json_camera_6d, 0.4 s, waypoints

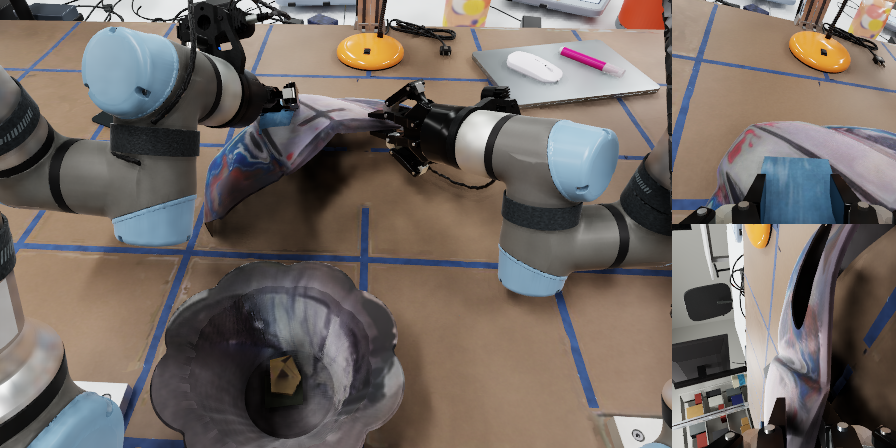R 63 -151 677, -61 -28 74, 14 88 45, 22. L -89 -178 683, 30 -16 94, 95 -7 -31, 44. Camera 481, -1 -68 -73
{"right": {"position": [0.063, -0.151, 0.677], "rotation": [0.779, -0.379, 0.500, 0.137, 0.880, 0.454], "gripper": 0.022}, "left": {"position": [-0.089, -0.178, 0.683], "rotation": [-0.113, -0.985, -0.130, 0.947, -0.067, -0.313], "gripper": 0.044}}

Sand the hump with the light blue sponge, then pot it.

{"right": {"position": [0.064, -0.149, 0.679], "rotation": [0.780, -0.375, 0.501, 0.138, 0.884, 0.446], "gripper": 0.000}, "left": {"position": [-0.100, -0.170, 0.680], "rotation": [-0.118, -0.984, -0.131, 0.945, -0.071, -0.319], "gripper": 0.005}}
